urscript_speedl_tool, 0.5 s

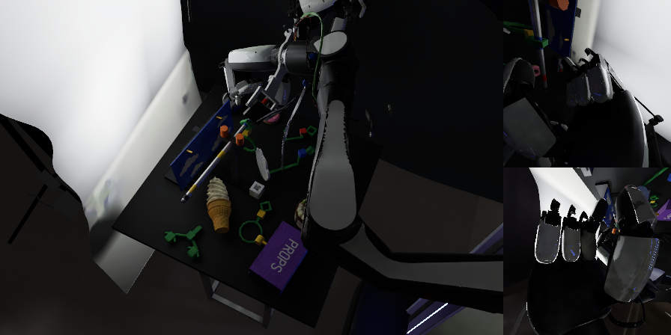R 148 629 734, -12 82 -56, 98 1 -19, 17, tips 36 92 69, 38 50 74, 22 74 7, 37 72 -7, 50 71 -23. L 4 637 555, -2 100 1, -83 -2 55, 46, tips 23 -106 80, 23 -35 81, 19 -76 9, 34 -74 0, 49 -77 -18. Camera 832, 0 84 54, 100 0 0

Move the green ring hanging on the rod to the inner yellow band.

speedl(in_tool([0.000, 0.000, 0.000, 0.00, 0.00, 0.00]), a=5) # right
rq_move(197) # right
set_thumb([0.000, 0.000, 0.000]) # right
set_index([0.000, 0.000, 0.000]) # right
set_middle([0.000, 0.000, 0.000]) # right
set_ring([0.000, 0.000, 0.000]) # right
set_little([0.000, 0.000, 0.000]) # right
speedl(in_tool([0.024, -0.001, 0.045, 0.00, 0.00, 0.00]), a=5) # left
rq_move(116) # left
set_thumb([0.000, 0.000, 0.000]) # left
set_index([0.000, 0.000, 0.000]) # left
set_middle([0.000, 0.000, 0.000]) # left
set_ring([0.000, 0.000, 0.000]) # left
set_little([0.000, 0.000, 0.000]) # left
